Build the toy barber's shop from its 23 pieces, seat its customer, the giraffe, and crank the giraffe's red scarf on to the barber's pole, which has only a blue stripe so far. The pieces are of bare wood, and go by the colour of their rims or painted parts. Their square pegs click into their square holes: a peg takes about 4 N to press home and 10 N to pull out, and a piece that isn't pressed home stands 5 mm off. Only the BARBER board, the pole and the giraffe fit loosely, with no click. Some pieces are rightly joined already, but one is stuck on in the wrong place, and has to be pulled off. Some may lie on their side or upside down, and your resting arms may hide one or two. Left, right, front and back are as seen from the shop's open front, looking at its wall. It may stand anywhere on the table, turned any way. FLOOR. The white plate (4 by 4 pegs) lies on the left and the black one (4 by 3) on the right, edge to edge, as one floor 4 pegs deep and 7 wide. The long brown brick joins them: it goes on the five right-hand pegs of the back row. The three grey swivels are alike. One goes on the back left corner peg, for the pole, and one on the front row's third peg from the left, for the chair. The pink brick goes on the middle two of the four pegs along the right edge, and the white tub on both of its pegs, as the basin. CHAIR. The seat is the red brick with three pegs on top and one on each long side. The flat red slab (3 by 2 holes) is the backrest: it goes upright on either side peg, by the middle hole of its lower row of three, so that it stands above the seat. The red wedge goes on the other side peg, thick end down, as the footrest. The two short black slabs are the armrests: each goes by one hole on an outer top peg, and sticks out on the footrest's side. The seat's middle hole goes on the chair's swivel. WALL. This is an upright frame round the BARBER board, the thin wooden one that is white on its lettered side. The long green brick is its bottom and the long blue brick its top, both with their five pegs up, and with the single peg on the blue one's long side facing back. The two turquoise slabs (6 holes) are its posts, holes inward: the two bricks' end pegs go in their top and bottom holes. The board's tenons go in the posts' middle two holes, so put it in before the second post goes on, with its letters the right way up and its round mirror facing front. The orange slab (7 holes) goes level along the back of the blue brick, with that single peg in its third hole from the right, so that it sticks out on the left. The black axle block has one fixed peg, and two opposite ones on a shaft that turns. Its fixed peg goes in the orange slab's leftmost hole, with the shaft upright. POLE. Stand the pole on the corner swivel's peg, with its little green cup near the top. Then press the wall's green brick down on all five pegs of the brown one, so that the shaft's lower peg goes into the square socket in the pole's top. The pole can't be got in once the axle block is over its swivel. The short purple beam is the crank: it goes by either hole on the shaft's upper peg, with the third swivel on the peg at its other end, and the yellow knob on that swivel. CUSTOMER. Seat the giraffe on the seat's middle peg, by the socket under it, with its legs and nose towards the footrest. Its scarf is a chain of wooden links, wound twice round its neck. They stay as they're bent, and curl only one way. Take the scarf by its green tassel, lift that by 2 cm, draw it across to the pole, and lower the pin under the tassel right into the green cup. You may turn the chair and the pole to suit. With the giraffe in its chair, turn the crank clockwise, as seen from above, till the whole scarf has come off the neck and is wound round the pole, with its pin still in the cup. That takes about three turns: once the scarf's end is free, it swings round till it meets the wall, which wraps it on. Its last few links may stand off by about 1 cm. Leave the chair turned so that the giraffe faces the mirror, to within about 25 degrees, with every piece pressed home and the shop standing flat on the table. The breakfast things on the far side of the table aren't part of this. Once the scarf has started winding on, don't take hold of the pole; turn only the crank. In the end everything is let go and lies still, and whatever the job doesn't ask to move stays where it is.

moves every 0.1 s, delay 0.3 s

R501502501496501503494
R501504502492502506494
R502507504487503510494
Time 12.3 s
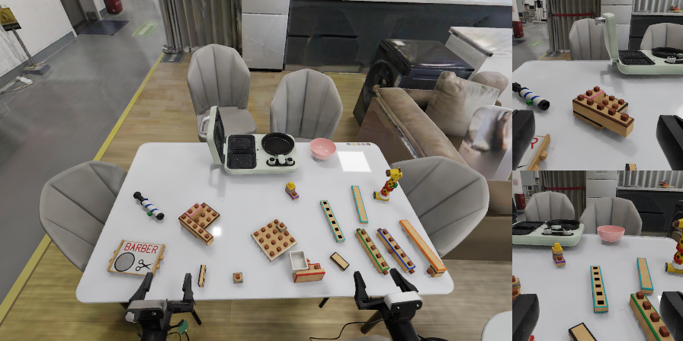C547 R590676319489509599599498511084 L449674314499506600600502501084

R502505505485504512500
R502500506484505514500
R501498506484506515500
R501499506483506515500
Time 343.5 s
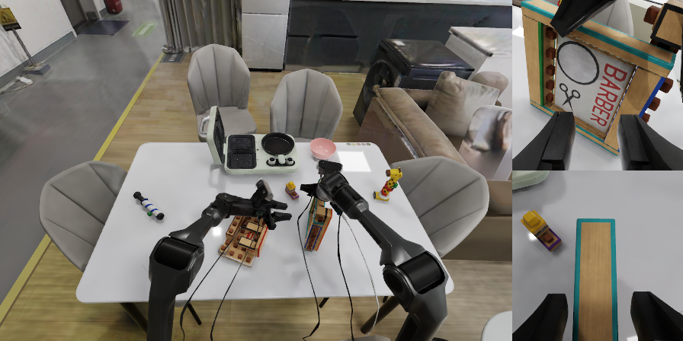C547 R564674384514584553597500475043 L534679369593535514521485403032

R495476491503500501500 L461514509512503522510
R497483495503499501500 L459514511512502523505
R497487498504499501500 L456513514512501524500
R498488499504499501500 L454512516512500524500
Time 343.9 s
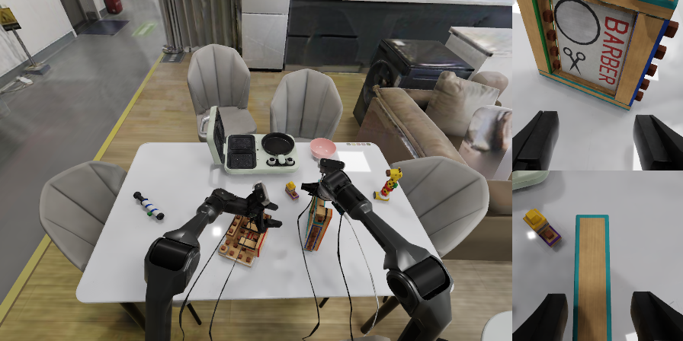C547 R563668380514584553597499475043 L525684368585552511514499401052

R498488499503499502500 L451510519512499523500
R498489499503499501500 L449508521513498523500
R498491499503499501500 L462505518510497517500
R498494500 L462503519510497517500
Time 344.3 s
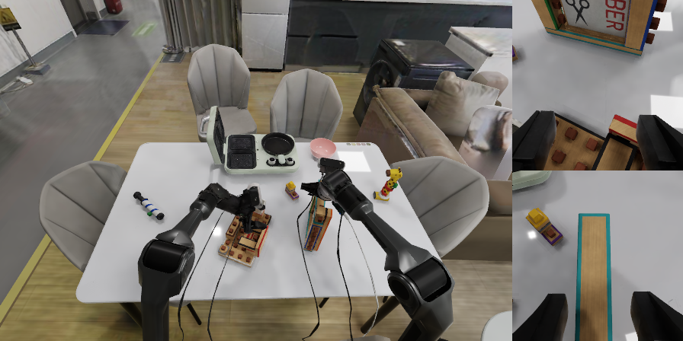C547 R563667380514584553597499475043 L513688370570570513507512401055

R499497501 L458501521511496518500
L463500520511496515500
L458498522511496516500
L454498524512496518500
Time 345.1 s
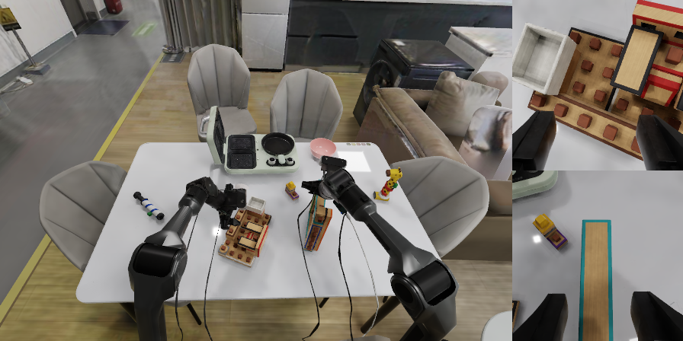C547 R563664380512582555597502476043 L491691374544587521497525403055

L452503523511496518500
L450507523511496520500
L452507522511497519500
L450510521510497520500
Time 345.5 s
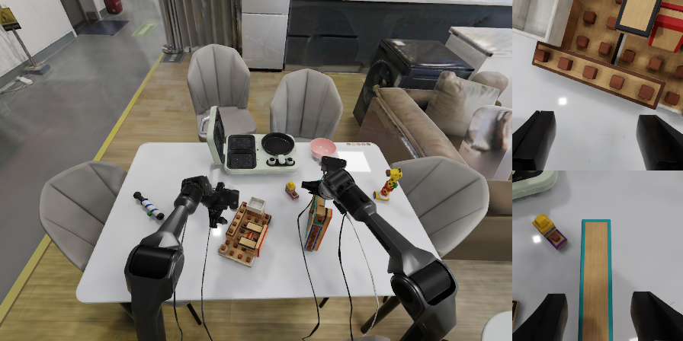C547 R563664379512582555597502476043 L480691376529592525492528404055

L447513520510498521500
L450513519509499520500
L448513518509500521500
L446513519509501523500
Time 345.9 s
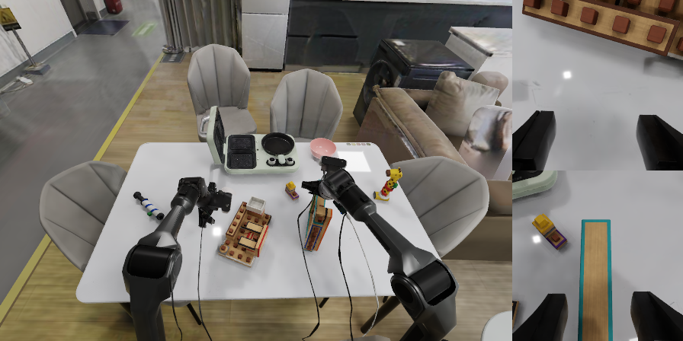C547 R563664380512582555597502476043 L468694377514595528487530405055

L451512518509502521500
L449511518508504522500
L447510518508505524500
L455507518508505521500
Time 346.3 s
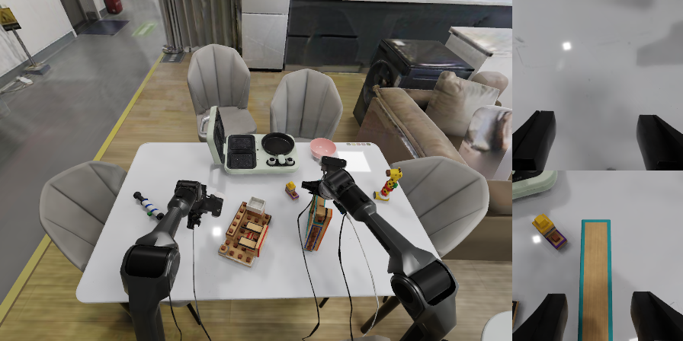C547 R563664380512582555597502476043 L456698378497595530481528406055

L453507518508507522500
L450506518507510524500
L459504517507509520500
L459503517506511521500
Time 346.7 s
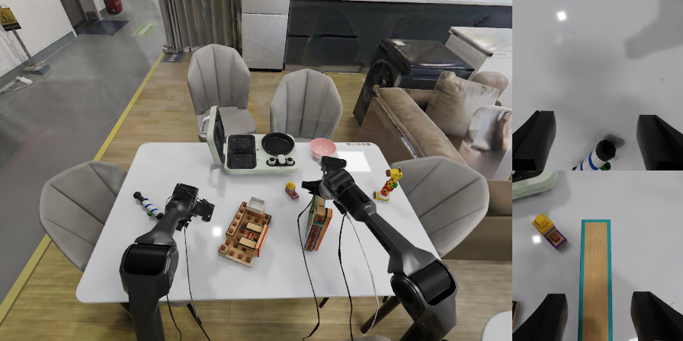C547 R563664380512582555597502476043 L444701379481593531474525407055

L458502517506514523500
L467501516505512519500
L467502516504514519500
L469501517504515519500
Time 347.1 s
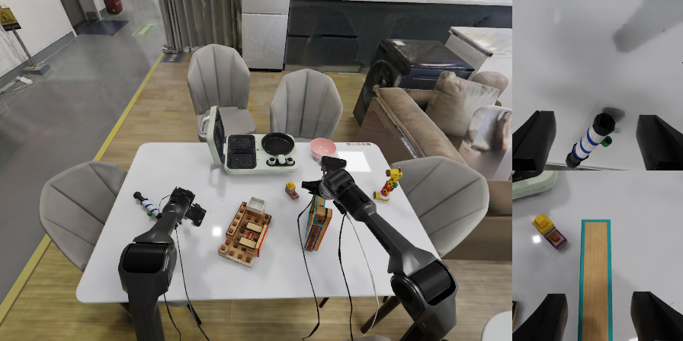C547 R563664380512582555597501476043 L432703379467589533465521409055

L473501516503515518500
L476502516503515516500
L480503517502514514500
L482503517502514513500
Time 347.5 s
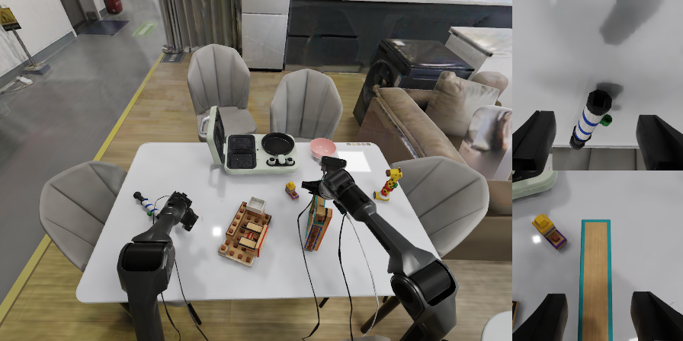C547 R563664380512582555597501476043 L423705380457583535454514412055

L484503515502513511500
L489501514502511509500
L491501514502510508500
L491502514502510507500
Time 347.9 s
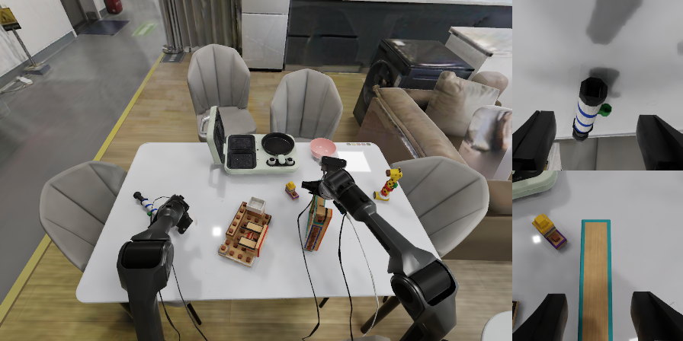C547 R563664380512582555597501476043 L418706381452579538447508416055

L490503515502510507500
L490504515502510507500
L492502514502510507500
L495499514503509506500
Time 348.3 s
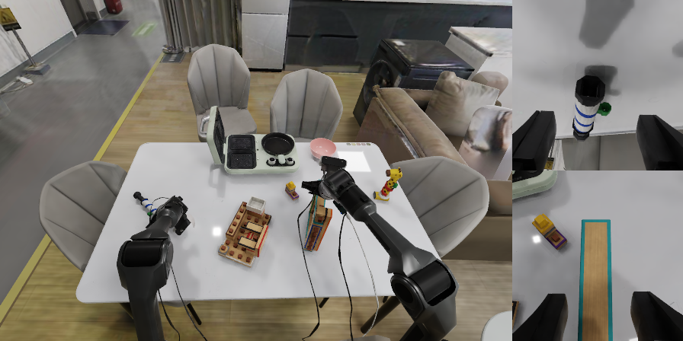C547 R563664380512582555597501476043 L416707382451578539445506417055

L496497513503509506500
L497497512502509505500
L497498511502509505500
L497498511502509505500
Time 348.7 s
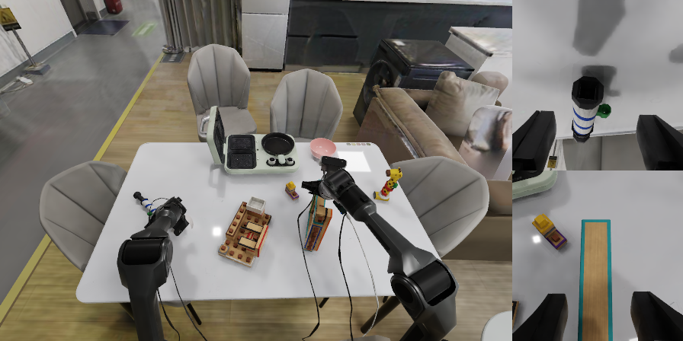C547 R563664380512582555597501476043 L414709382450577539443505418055

L497498509501507505500
L497498506501505505500
L497498504500504504500
L498498502500502503500
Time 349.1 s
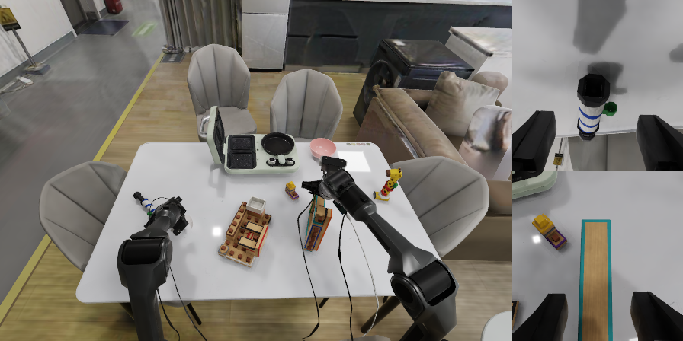C547 R563664380512582555597501476043 L414709384451576542440506420055

hold
hold
hold
hold
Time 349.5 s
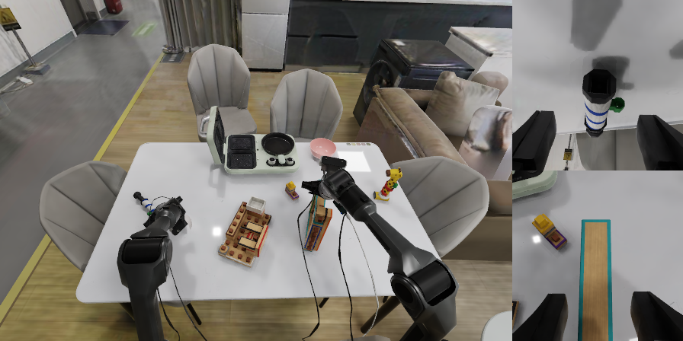C547 R563664380512582555597501476043 L414708386451574545437505423055

L496505503
L493511506
L493509506
L492507508
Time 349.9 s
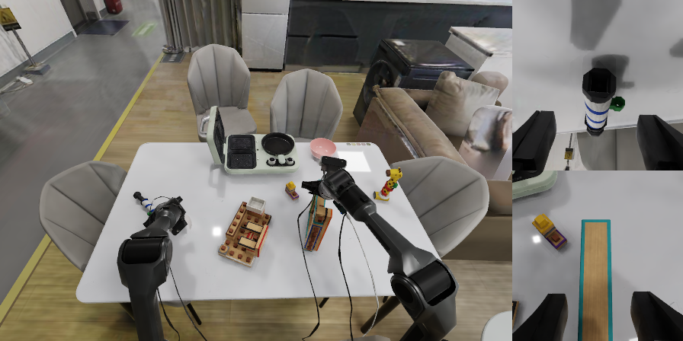C547 R563664380512582555597501476043 L414709386450574545437504423055

L493504510
L494503510
L495503509
L495501509
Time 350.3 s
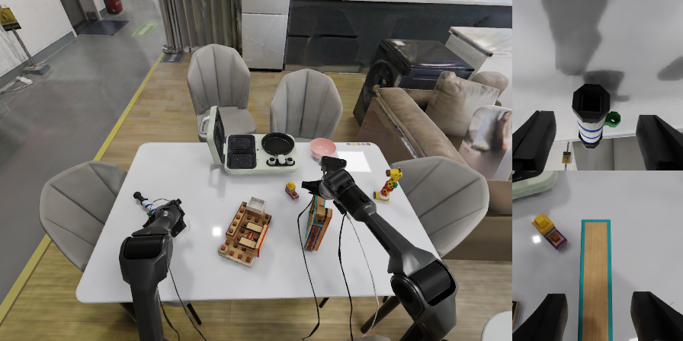C547 R563664380512582555597501476043 L411714386450575543437502422055

L495501509
L495500509
L495500508
L497498507
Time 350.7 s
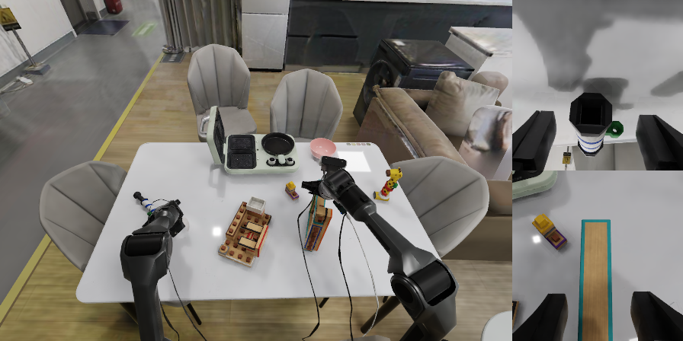C547 R563664380512582555597501476043 L410716388450575543437502422055

L498496506
L499494505503500499460
L500493505503500499460
L500493504503500499473
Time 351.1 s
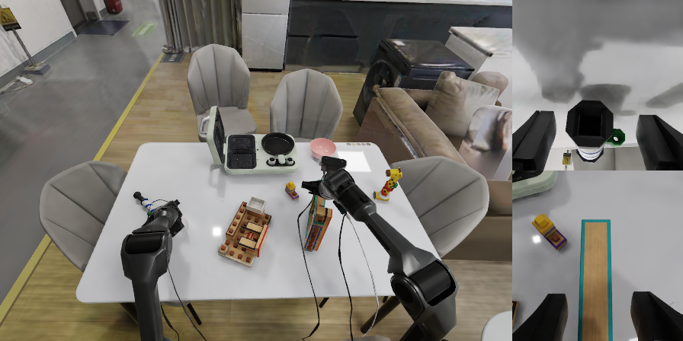C547 R563664380512582555597501476043 L408718389450575543437502422055

L500493504502500500487
L499494504502500500487
L499494503502500500487
L500495502
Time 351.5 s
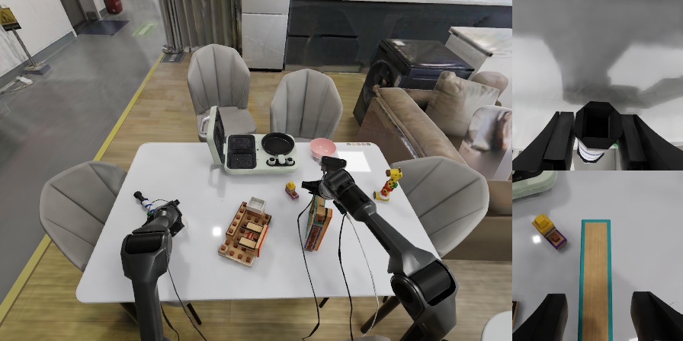C547 R563664380512582555597501476043 L408718389450575544437503422027

L500496501
L500496501
L500497501
L500497501
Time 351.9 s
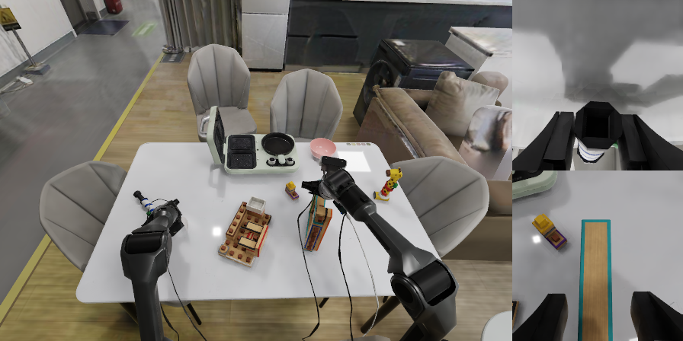C547 R563664380512582555597501476043 L408718389450575544437504422027

L500497501
L500498500
hold
hold
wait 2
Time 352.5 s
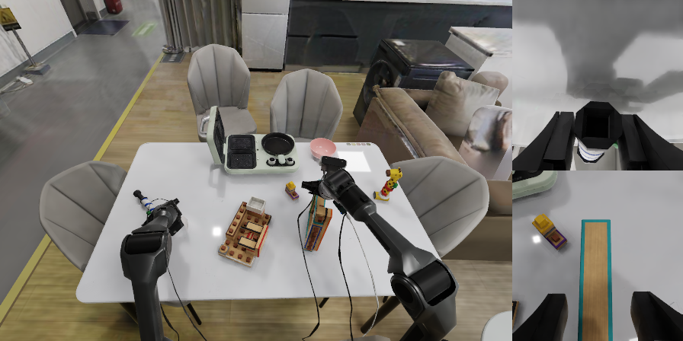C547 R563664380512582555597501476043 L408717390450574545437505422027

L500491500
L500483500
L503474498500498498490
L504471494500496496490
L511475490501493491490
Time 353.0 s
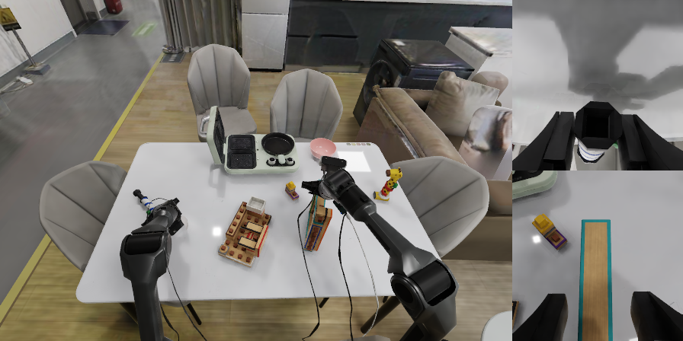C547 R563664380512582555597501476043 L408716390451574545437505423027

L518480487502490487490
L524486485503488483490
L528489485503487481490
L532491485503487480490
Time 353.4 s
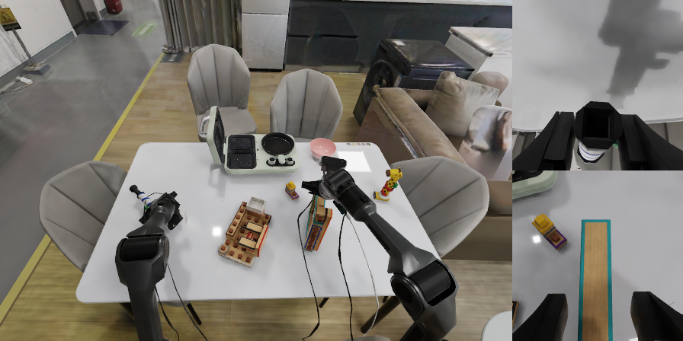C547 R563664380512582555597501476043 L409706389452576544442510419027

L534493485503487479490
L534494484503486479490
L534495484504486479490
L534496484504486478490
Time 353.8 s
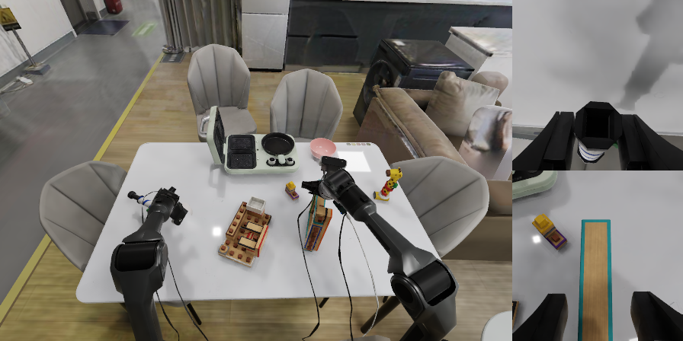C547 R563664380512582555597501476043 L416699384459582541459523412027

L534497484504486478490
L535497485504486478490
L535497485504485478490
L536497486504485477490
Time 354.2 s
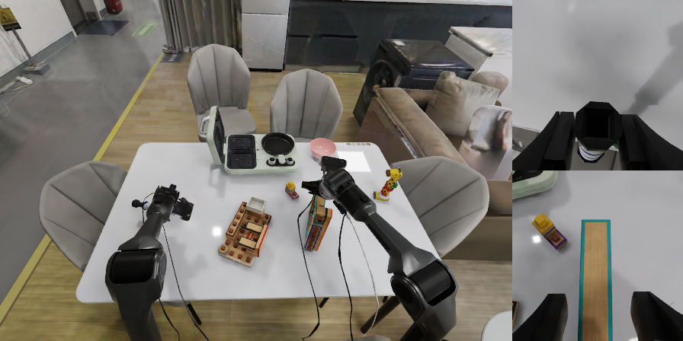C547 R563664380512582555597501476043 L425694379470587540481535408027

L535497487504485477490
L536497487504485477490
L536496487504485477490
L536497488504485477490
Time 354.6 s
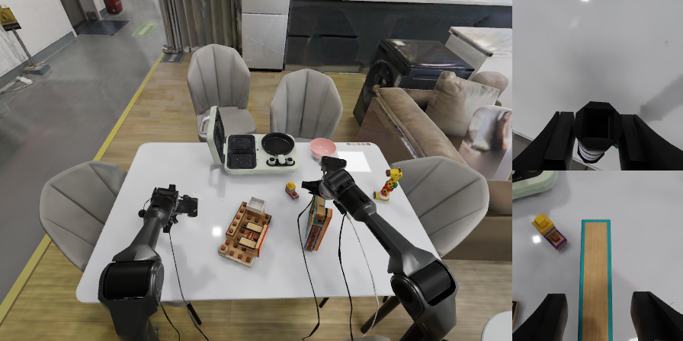C547 R563664380512582555597501476043 L434689373481589541505542410027

L536497489504485476490
L536497489504485476490
L536496490504484476490
L536496491504484476490
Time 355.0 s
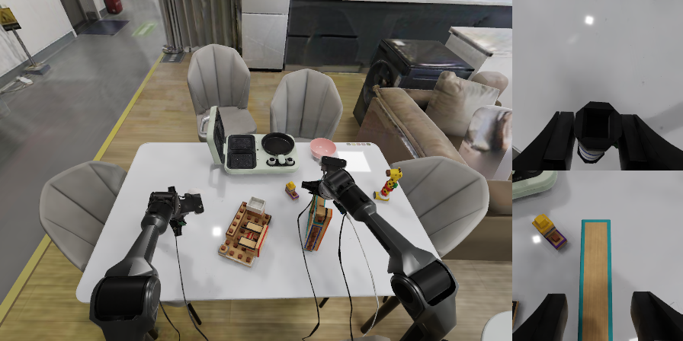C547 R563664380512582555597501476043 L443684368493589544529544415027

L536495493505484476490
L535495493505484476490
L535494494505483476490
L535494495505483476490
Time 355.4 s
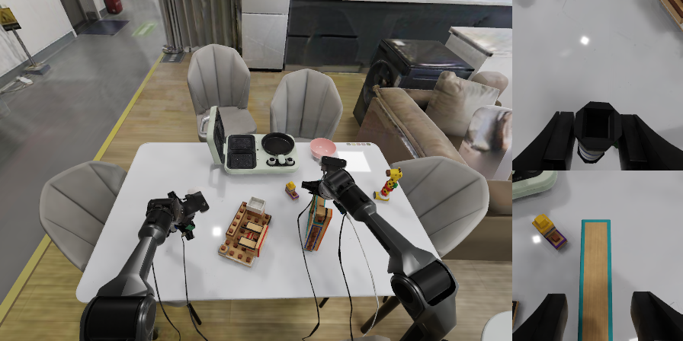C547 R563664380512582555597501476043 L453679362505587549554539425027

L535494495505483475490
L535493496505483475490
L534493496505483475490
L525497502504487482490
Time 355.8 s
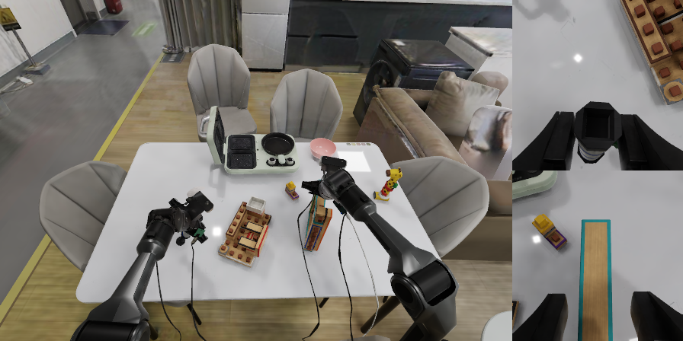C547 R563664380512582555597501476043 L461675357512583555571531437027

L523499503504488483490
L522499503504489484490
L521499503504489485490
L516501507503492489490
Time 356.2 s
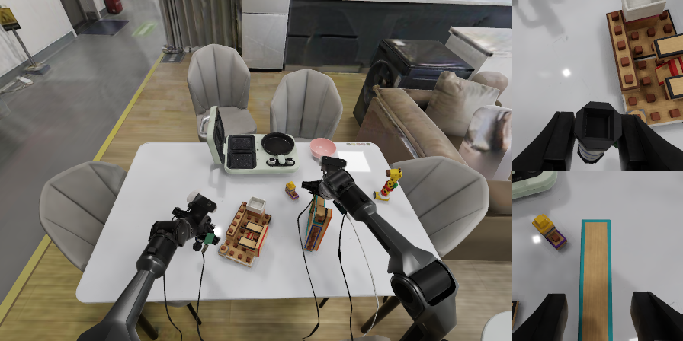C547 R563664380512582555597501476043 L470671353519576562586518452027

L515503508503493490490
L515504508503494491490
L515505507503494490490
L515505508503495491490
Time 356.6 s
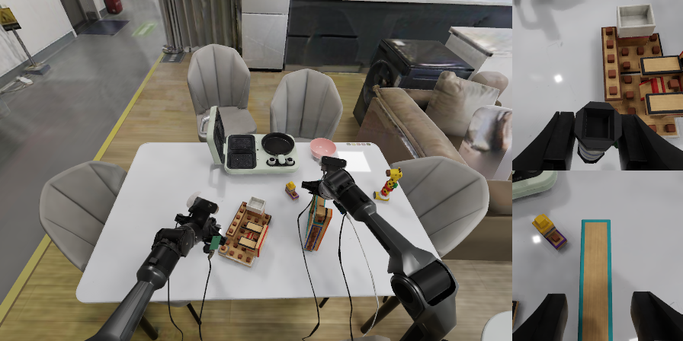C547 R563664380512582555597501476043 L474669351521572566591510460027

L513507509503496492490
L512510510502497493490
L512511510502498494490
L511510511502499496490
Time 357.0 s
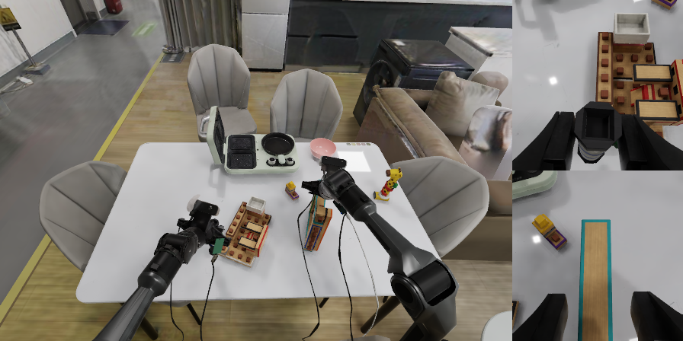C547 R563664380512582555597501476043 L476669349522570568594504465027

L510507511502499496490
L508506512503499497490
L508506512502500497490
L508506512502500497490
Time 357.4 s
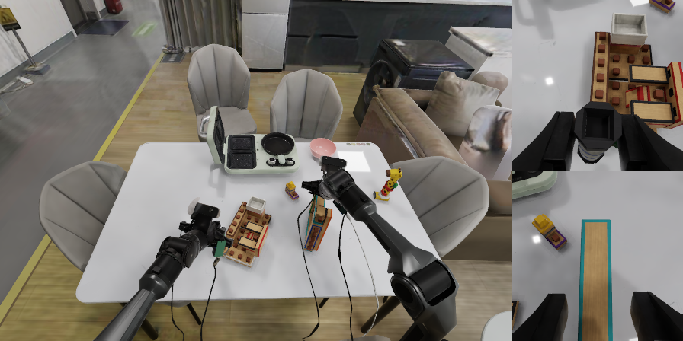C547 R563664380512582555597501476043 L477671349523569569595501467027

L508505512502500498490
L507505510
L505505507
L503502505
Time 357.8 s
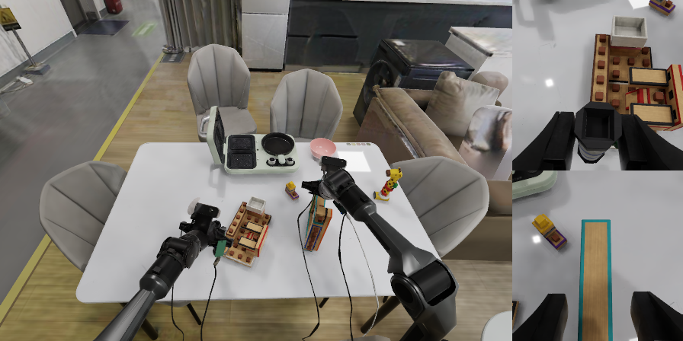C547 R563664380512582555597501476043 L478671349523568569595501468027

L501501502
hold
hold
hold
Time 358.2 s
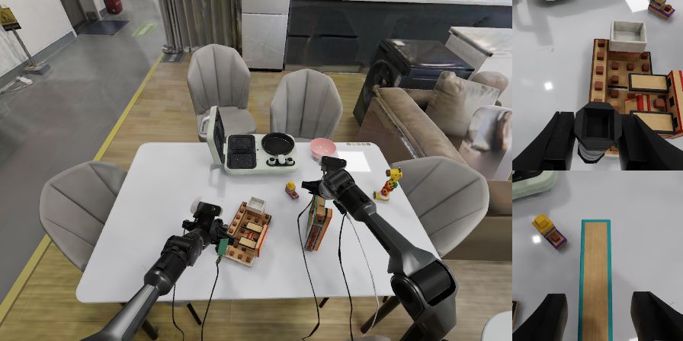C547 R563664380512582555597501476043 L479672352523567570595501468027

hold
L501496502502500497490
L503491504503500494490
L502491504503500495490
L500493503503500498490
L497494503
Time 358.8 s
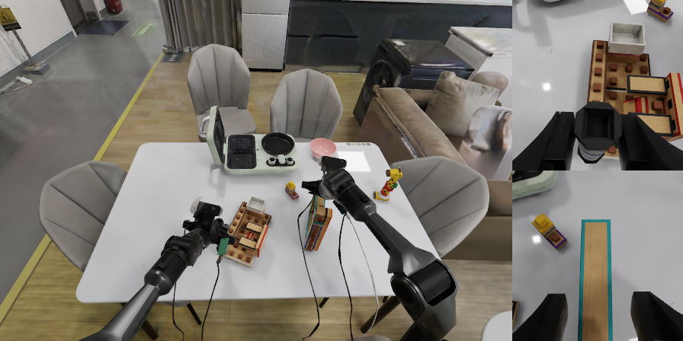C547 R563664380512582555597501476043 L480671352526566571595498468027

L497495502
L497496502
L497496502
L497496502
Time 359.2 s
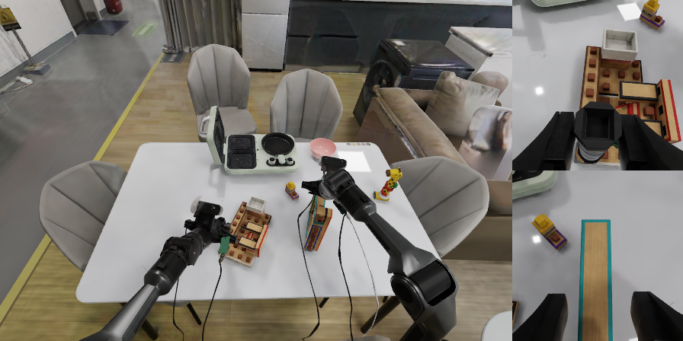C547 R563664380512582555597501476043 L481671352528564571594496468027

L498497501
L499497500
L500497500
L500497500
L500498500
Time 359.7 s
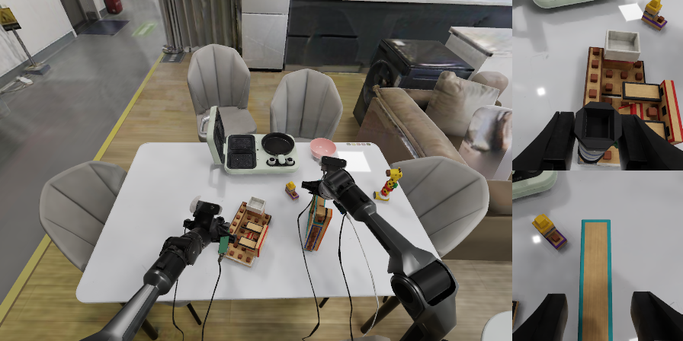C547 R563664380512582555597501476043 L480670353527564572595497468027

L500498500
L500498500
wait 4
L499500501
L499501501
hold
L500502500
L500503500
L500504500
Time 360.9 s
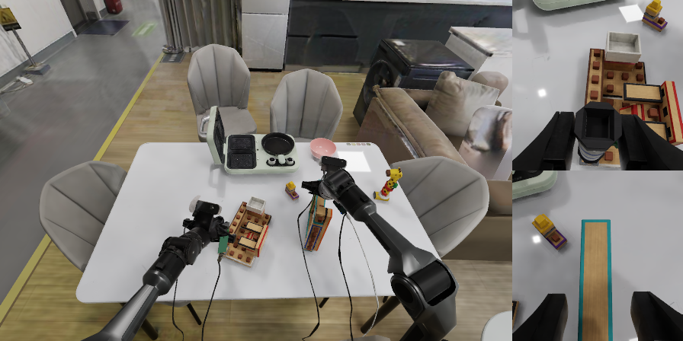C547 R563664380512582555597501476043 L480670353527564572595497467027

L500505500
L500505499
L500505499
L500506498
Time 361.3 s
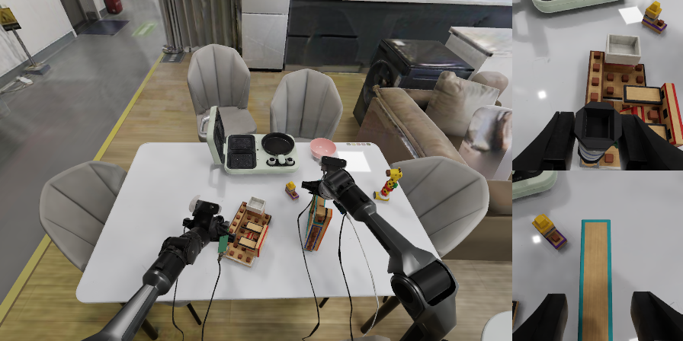C547 R563664380512582555597501476043 L480669353527563573594497467027

L500506498
L500505499
L500503500
hold
hold
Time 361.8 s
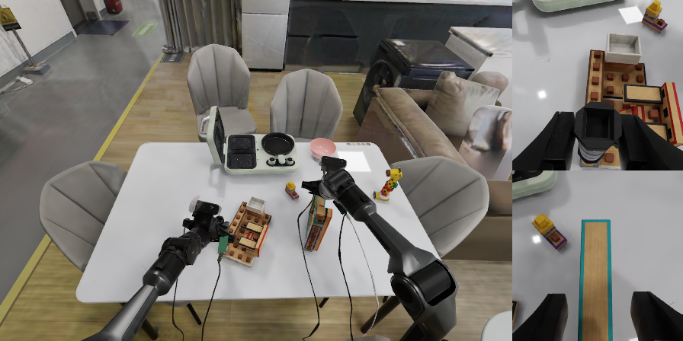C547 R563664380512582555597501476043 L480670353527563573594497467027

hold
hold
L500502500
L500503500
L500502500
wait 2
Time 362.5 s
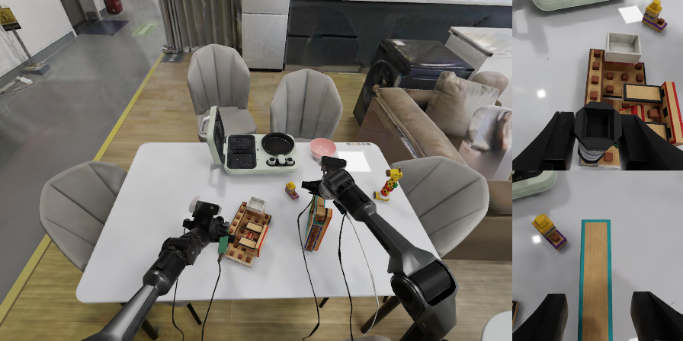C547 R563664380512582555597501476043 L480670353527563572595497468027

hold
L500502500
L500503500
L500503500
L500503500
L500503499
L500504498
